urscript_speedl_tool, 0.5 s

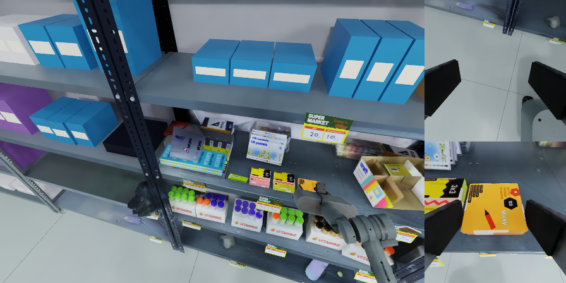R 351 644 435, 21 62 76, 97 0 -26, 77. L -398 957 172, 1 90 43, 100 1 -4, 88. Base. Camera 680, -2 67 75, 100 2 0

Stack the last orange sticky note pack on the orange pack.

speedl(in_tool([-0.007, 0.002, 0.002, -0.01, -0.02, 0.00]), a=5) # right
rq_move(0) # right
speedl(in_tool([0.000, 0.000, 0.000, 0.00, 0.00, 0.00]), a=5) # left
rq_move(1) # left
set_base([0.000, 0.000, 0.000])
